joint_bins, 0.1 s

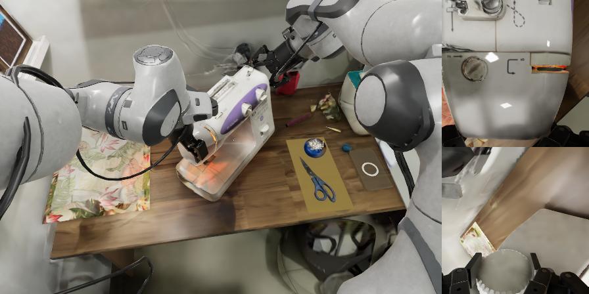R joints -7 32 5 -91 45 120 10, 718 -196 222, 12 63 -76, -57 -59 -58, 63. L joints -17 -2 -12 -135 -3 139 16, 453 50 212, 7 -7 -99, -69 -72 0, 85. Camera -7 2 867, 58 -6 -81, -12 -99 -1

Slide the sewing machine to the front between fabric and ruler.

128 129 128 130 128 127 128 65 128 128 128 128 128 128 127 128
